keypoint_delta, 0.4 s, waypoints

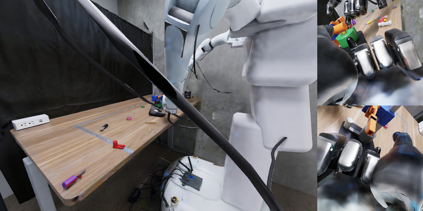R 17 152 929, -66 6 -75, -3 -100 -6, 37, tips -25 -138 245, -23 -186 246, -5 -143 145, 21 -138 143, 37 -147 131. L 38 168 783, -4 -42 91, 36 84 40, 30, tips -43 147 231, -42 186 229, -20 155 132, 0 156 130, 15 166 116. Camera 294, 0 26 97, 100 0 0

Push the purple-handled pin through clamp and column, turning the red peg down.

R500500500500504500500495500t500500500i500500500m500500500r500500500 L497503487505510503503501502t500500500i500499500
